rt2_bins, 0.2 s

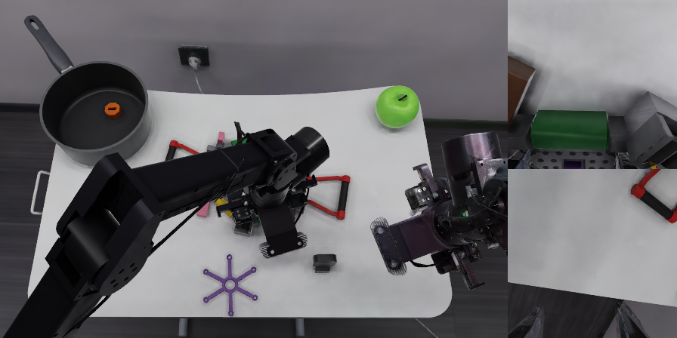R 241 -276 154, 20 4 -98, 92 34 20, 48. L 329 -46 15, 11 3 -99, -30 96 -1, 51. Camera 19 -13 841, 42 -2 -91, 0 -100 2

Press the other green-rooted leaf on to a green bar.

0 128 128 128 128 128 128 117 128 128 129 128 128 128 224
